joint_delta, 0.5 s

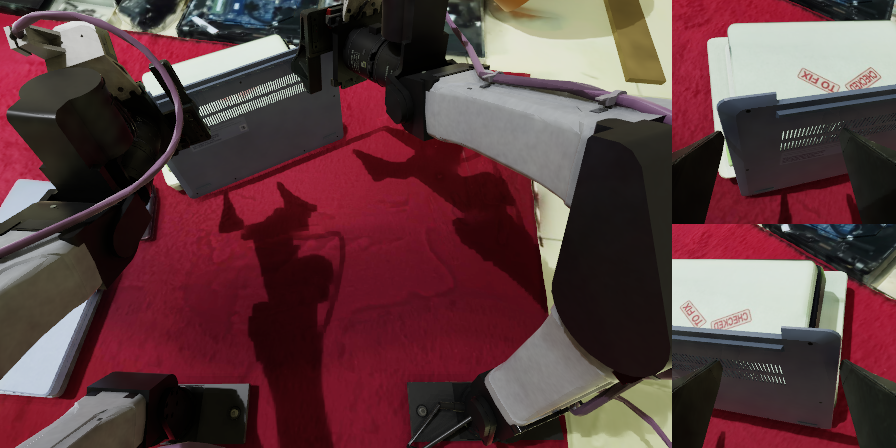R joints 18 106 72 18 -21 5, 495 13 195, 74 62 -25, 60 -78 -18, 87. L joints -3 68 35 17 -15 -14, 382 235 190, 95 20 -25, 25 -95 16, 87. Camera 45 -4 555, 42 -1 -91, -1 -100 1

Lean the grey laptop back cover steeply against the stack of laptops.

R522503490513469513500 L489497494522565486500
